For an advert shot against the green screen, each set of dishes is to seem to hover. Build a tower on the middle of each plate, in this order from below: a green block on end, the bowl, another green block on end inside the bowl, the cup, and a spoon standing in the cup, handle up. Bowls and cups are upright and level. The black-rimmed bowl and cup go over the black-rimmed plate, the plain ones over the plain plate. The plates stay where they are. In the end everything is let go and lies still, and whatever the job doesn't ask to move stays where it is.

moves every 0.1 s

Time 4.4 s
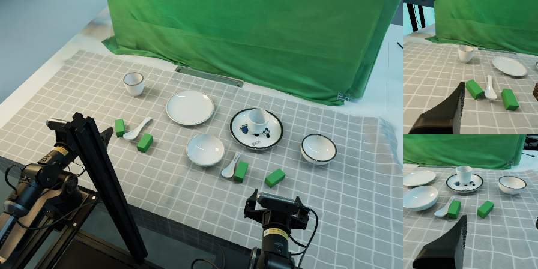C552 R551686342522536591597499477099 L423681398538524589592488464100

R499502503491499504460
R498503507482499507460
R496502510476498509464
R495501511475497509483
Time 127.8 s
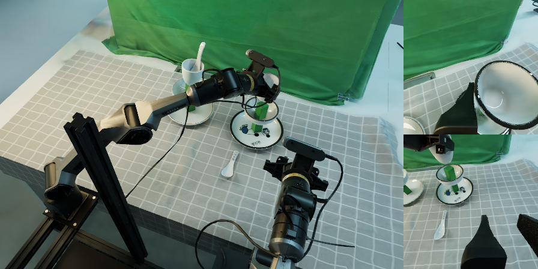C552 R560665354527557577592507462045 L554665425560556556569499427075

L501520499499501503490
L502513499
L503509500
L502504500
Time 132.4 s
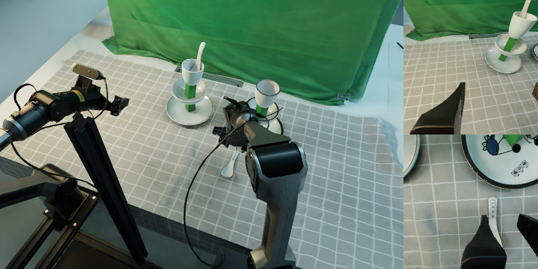C552 R529702394508596525592503461045 L436663413539556573588500453099

R500502498 L471504501504489498500
R500502499 L483503501503493498500
L492503500501497499500
L498503501
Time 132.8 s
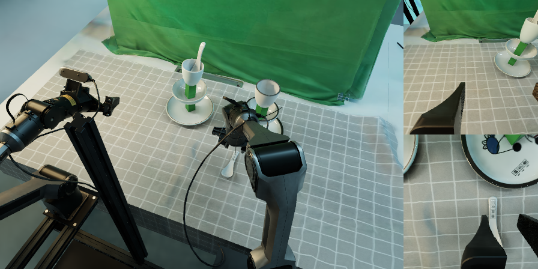C552 R529703394509597524592501461045 L430662413534551579592501460099

L500503500
L500504501
L500504501
L500503501
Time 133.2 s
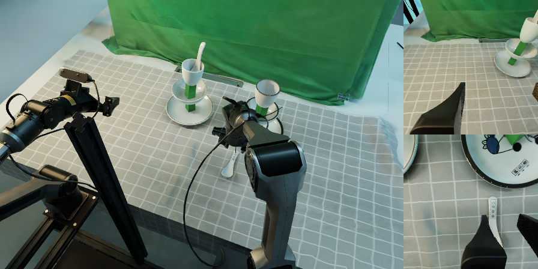C552 R529703394509597524592501461045 L430662413535551579592500460099

L500502500
L500502500
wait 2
R502509502
R503519503
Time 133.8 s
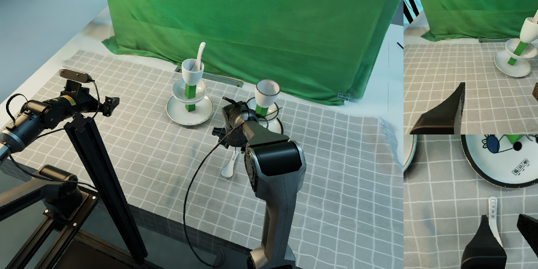C552 R529703394509597524592501461045 L430662413535551579592500460099

R504528504
R503533505
R503530505
R504525505
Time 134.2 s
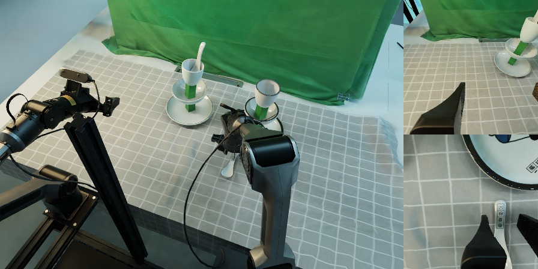C552 R529713395509597523593500462045 L430663413535551579592500460099

R504518504
R504514503
R504509501
R504505500
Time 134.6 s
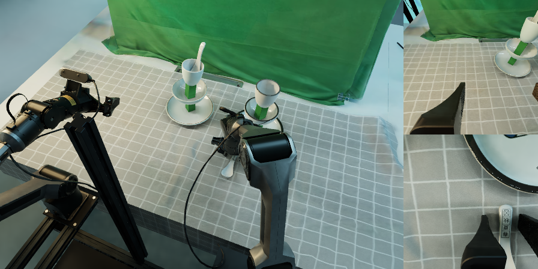C552 R529717396509597523593501462045 L430663413535551579592500460099

R504503500
R504502500
R504503499
R504503499
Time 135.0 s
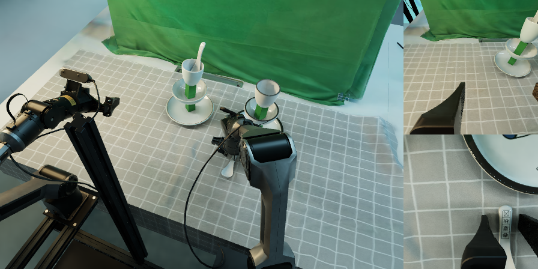C552 R530717396509597524593501462045 L430663413535551579592500460099

R503502499
R502502498
R502502498
R502502498
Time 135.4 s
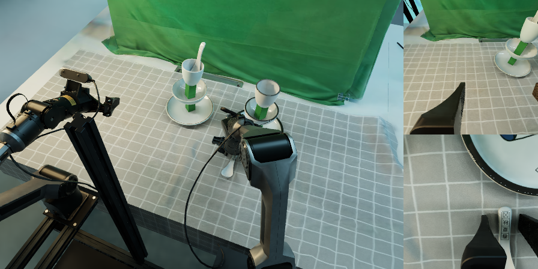C552 R530717397508597525592502462045 L430663413535551579592500460099

R502502498
R501502498
R501502498
R501502498
R501502498
R501502498
R501502498
R501501498
R501501498
R501502498
R500501498
R500501499
R500501498499501500460
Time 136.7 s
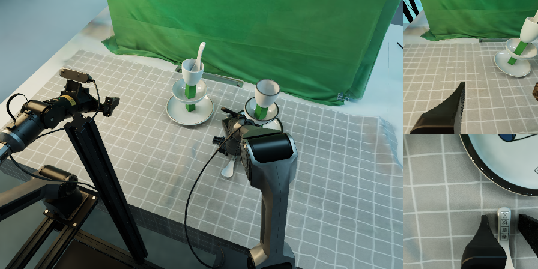C552 R531717397509597525592502461038 L430663413535551579592500460099

R500501499499501500460
R497501500500500500469
R497501500500500500484
R497501500500500500484
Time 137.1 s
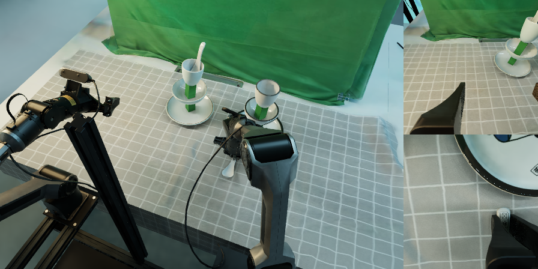C552 R531717396509597525592501460016 L430663413535551579592500460099

R497501500500499500484
R497494500
R498486499
R499472499
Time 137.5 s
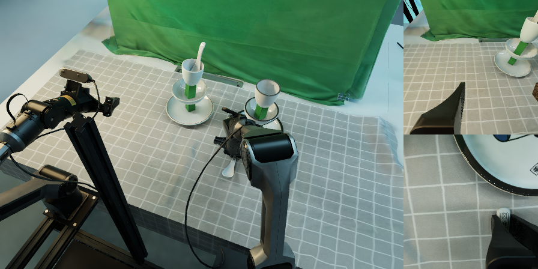C552 R531717396510597523592500460016 L430663413535551579592500460099

R500458499
R503437497510498503490
R507420497519496506490
R513413498529494507490
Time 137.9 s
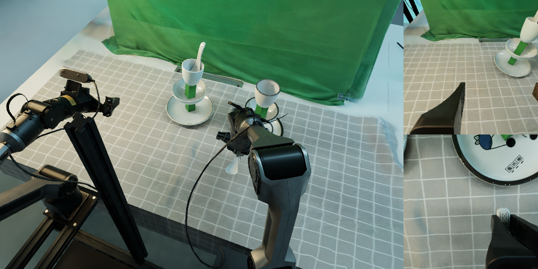C552 R533702391507596528593504462016 L430663413535551579592500460099

R518412499536493507490
R519411513542493504490
R519408525544494501490
R518405536544495497490
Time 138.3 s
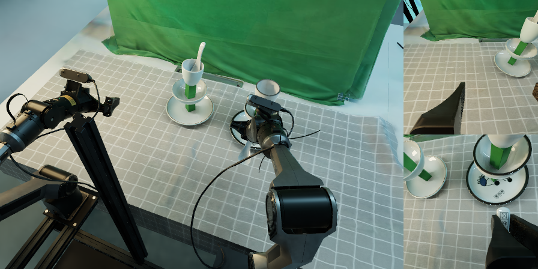C552 R540679393501579562594520473016 L430663413535551579592500460099

R519404541544495494490
R519404545542497490490
R520401549542498488490
R520402554540500487490
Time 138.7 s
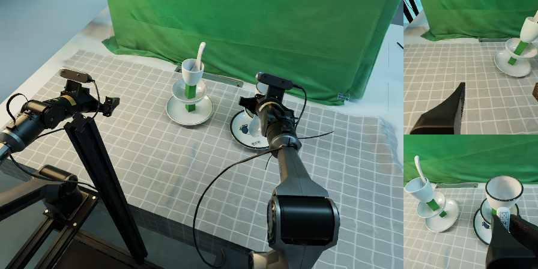C552 R546657407503550587597519485016 L430663413535551579592500460099

R521408557537501484490
R519419557533502485490
R516426555531503485490
R514438546527505486490
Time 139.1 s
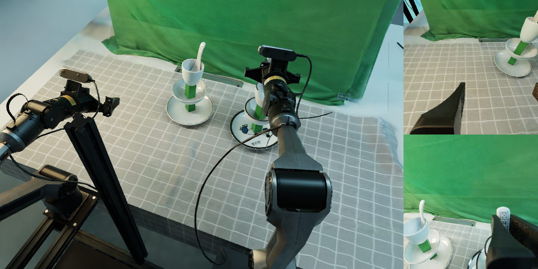C552 R551640426509523597599507489016 L430663413535551579592500460099

R513448537524506489490
R509465522518504493490
R504477510514502496490
R501478502511501498490
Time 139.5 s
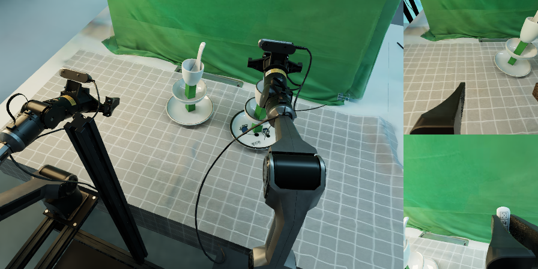C552 R555638434514511598599501486016 L430663413535551579592500460099

R500475499509501498490
R499474498508500499490
R499474498508500499490
R499474498508500499490
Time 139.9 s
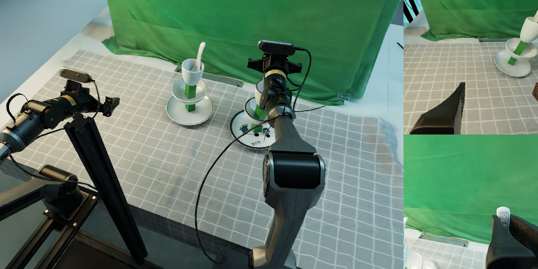C552 R555638435514509599599501485016 L430663413535551579592500460099

R500474498507500499490
R500477498506500499490
R499480498505500499490
R499485497504500499490
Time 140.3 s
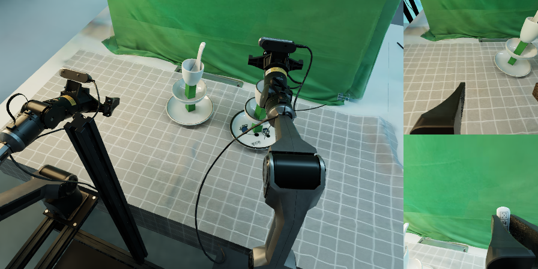C552 R555635435515506599599501485016 L430663413535551579592500460099

R499490498
R500495499
hold
hold
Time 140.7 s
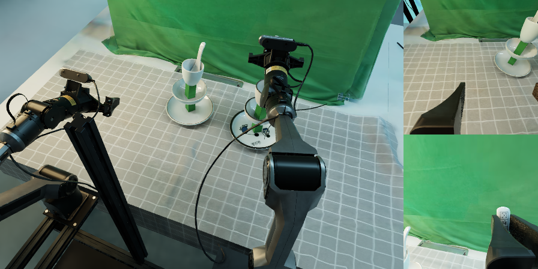C552 R555633434515503599599501485016 L430663413535551579592500460099

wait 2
R500505500
R501510500500501501490
R502524499
R502538500
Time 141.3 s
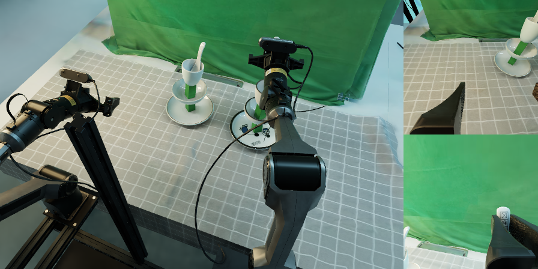C552 R555634434515501599599501485016 L430663413535551579592500460099

R502545501
R501547502
R500541502
R500534502
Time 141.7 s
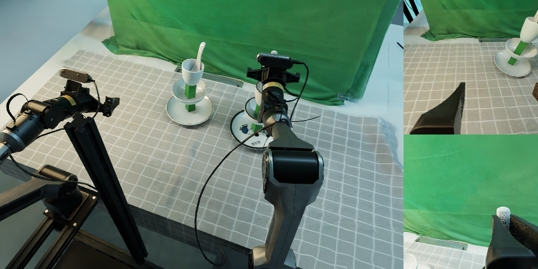C552 R555645434515501599599501485016 L430663413535551579592500460099

R500527502
R500524501
R500522501
R500520501
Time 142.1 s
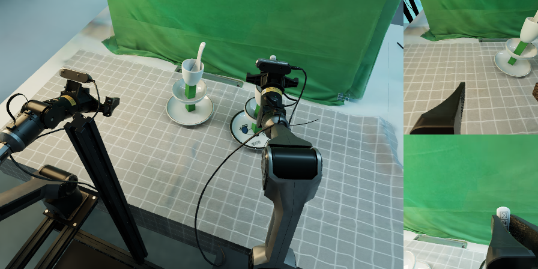C552 R555649434516501599599501484016 L430663413535551579592500460099

R500517501
R500515501
R500514501
R500514501
R500513500
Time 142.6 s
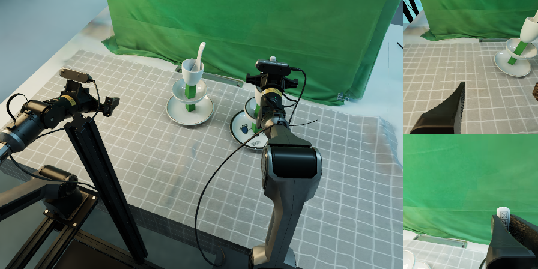C552 R555650434516500599599501484016 L430663413535551579592500460099

R500513500
R500511500
R500507500
R500503500
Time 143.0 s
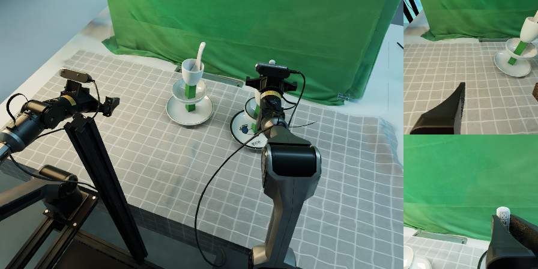C552 R555653434516503599599502484016 L430663413535551579592500460099

hold
hold
hold
R500500500500500500529
R500500500500500500529
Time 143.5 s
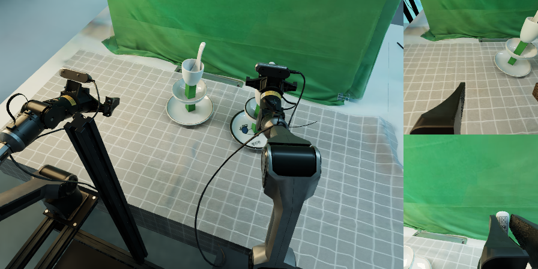C552 R555653434516503599599502484022 L430663413535551579592500460099

R500500500500500501521
hold
hold
hold
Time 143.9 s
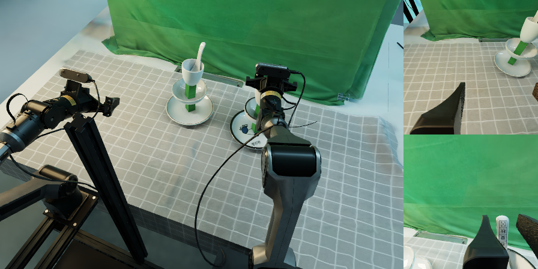C552 R555653434516503599599502484043 L430663413535551579592500460099

hold
R499498494
R498496488
R497492478
R496486469
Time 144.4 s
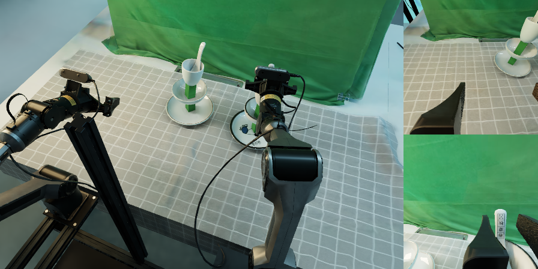C552 R554654430515504599599502485043 L430663413535551579592500460099

R499487454497501501500
R501490442493501502500
R505501433487501503500
R507511429482502505500
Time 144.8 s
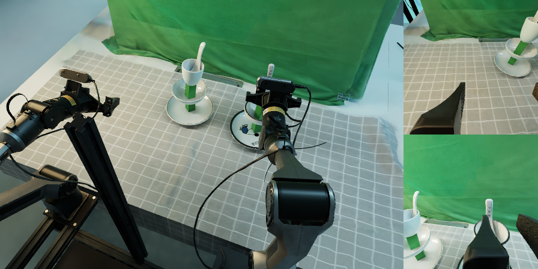C552 R553650414514510598599503485043 L430663413535551579592500460099

R511520427479503506500
R512524426478504506500
R513527426479506506500
R512527425479507506500
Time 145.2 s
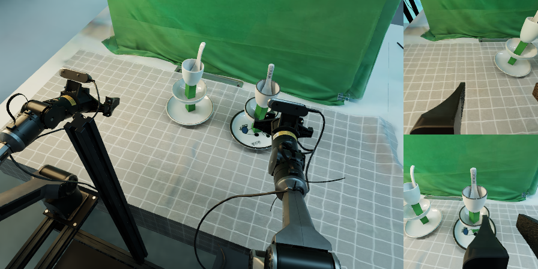C552 R556656389516532593598505481043 L430663413535551579592500460099

R511526428481508506500
R511525430482510506500
R510521441485510505500
R508518450488509504500
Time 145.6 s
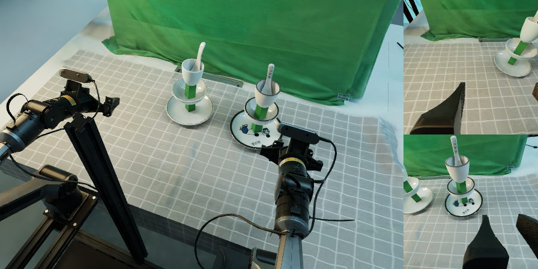C552 R559663364523551583595507469043 L430663413535551579592500460099

R506514461491507503500
R505511467493507503500
R503507479495504502500
R501504489497502501500
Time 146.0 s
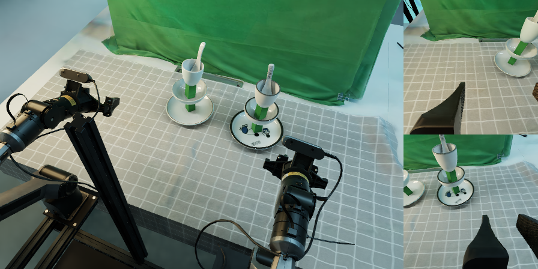C552 R560665355527556578593506463043 L430663413535551579592500460099

R500502495
R499501497
R499501497
R500501497
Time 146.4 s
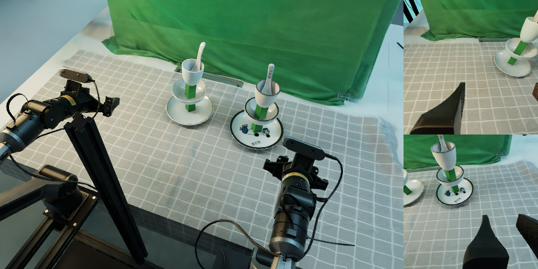C552 R561665355527557578593506463043 L430663413535551579592500460099

R500501498
hold
hold
hold
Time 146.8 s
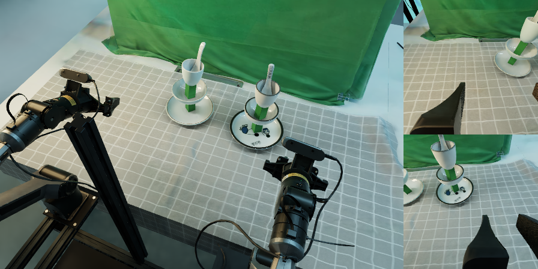C552 R560666354527557577593506463043 L430663413535551579592500460099

L512498507495504503500
L524497515491509506500
L541492526487516509500
L554489533485522511500
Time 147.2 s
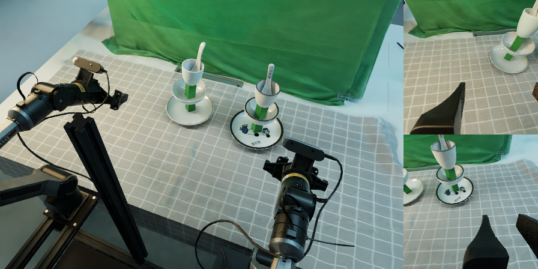C552 R560666354527557577593506463043 L438662419538563568587501450099

L563487537485527509500
L567487537486529507500
L568487537490531505500
L569486536493532502500
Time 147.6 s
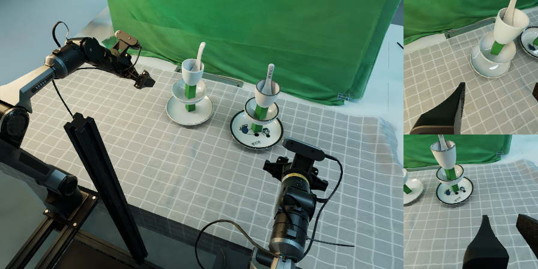C552 R560666354527557577593506463043 L460659434549576542567498426099

L566486535497533500500
L564486533500533497500
L553487525502528496500
L544488518503524496500
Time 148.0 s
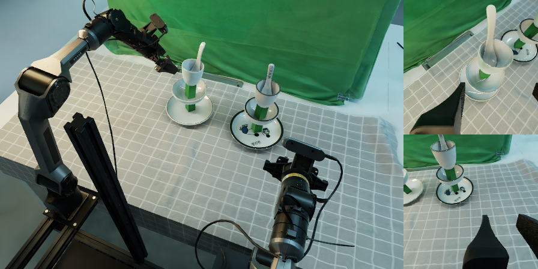C552 R560666354527557577593506463043 L479657446561576523539496408099

L534489512504519496500
L528489509504516496500
L518491503503511497500
L510493499502506498500
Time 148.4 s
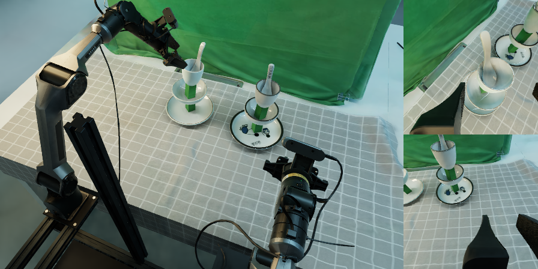C552 R560666354527557577593506463043 L487656450566573516526498403099

L505494496501503499500
L503494496
L503494496
L503495496
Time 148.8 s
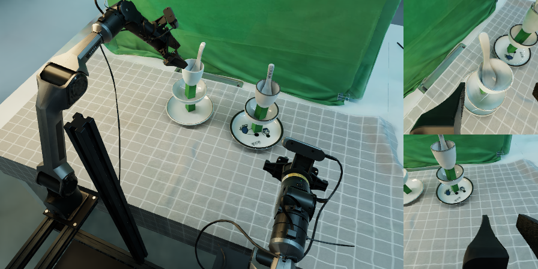C552 R560666354527557577593506463043 L487655450566573515524498403099

L503495497
L502496497
L501497498
hold
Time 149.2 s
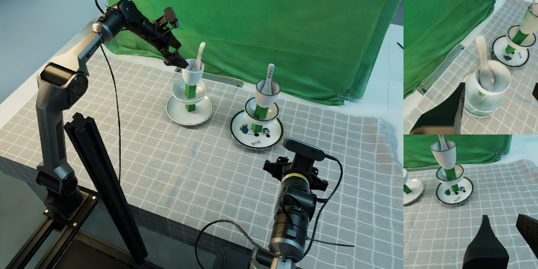C552 R560666354527557577593506463043 L488655449567573515523498403099

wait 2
L504507501
L509514501500500499500
L514523503
L517530506501500498500
L516531507
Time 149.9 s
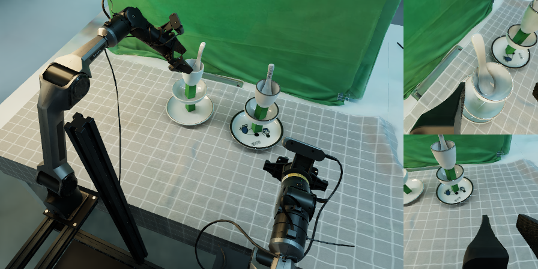C552 R560666354527557577593506463043 L492659449568572514522498402099

L514529508
L511524507
L509519506
L506516505
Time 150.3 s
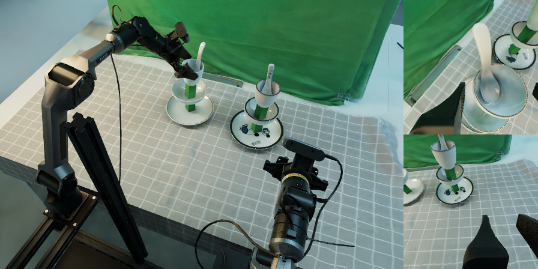C552 R560666354527557577593506463043 L496667450569571514521498402099

L505514504
L503511504
L501508504
L500506504
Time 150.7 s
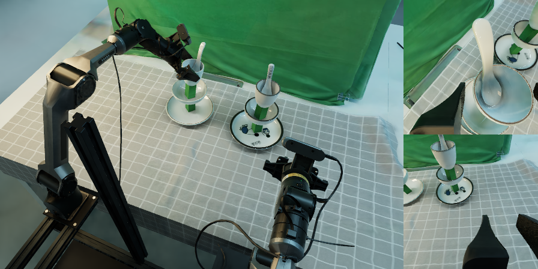C552 R560666354527557577593506463043 L497669450569571514521498402099

L500506503
L500506503
L500506503
L500505503
L500503502
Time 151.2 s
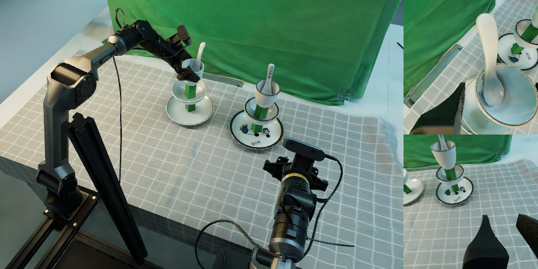C552 R560666354527557577593506463043 L497670450569571514522498403099

hold
hold
hold
L500500500500499500460
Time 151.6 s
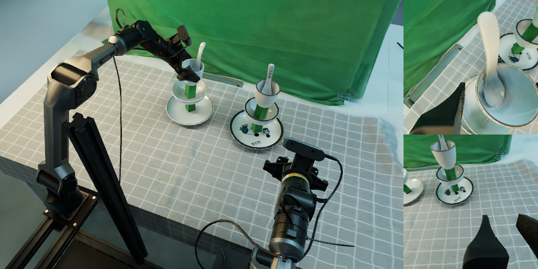C552 R560666354527557577593506463043 L497670451568571514522498403092

L500500500500499500460
L500500500500500500460
L499499499500500500460
L499499499500500500460
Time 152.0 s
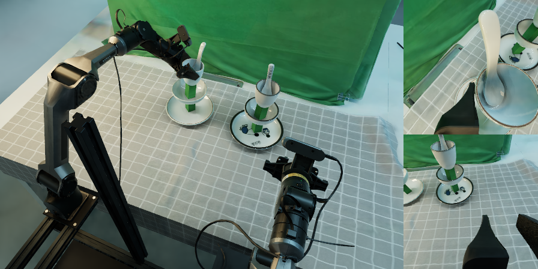C552 R560666354527557577593506463043 L497670451568571515523498403073

L499499500500500500460
L499497499
L497495500
L495493498501500498490
L493491497502500497490
L493491496503500497490
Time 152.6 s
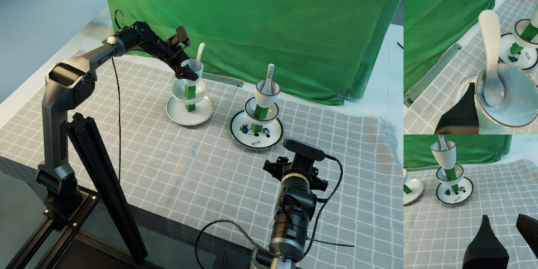C552 R560666354527557577593506463043 L496670449569571514522498403073

L493491497504500496490
L495491499503500497490
L497491501503500498490
L498491502
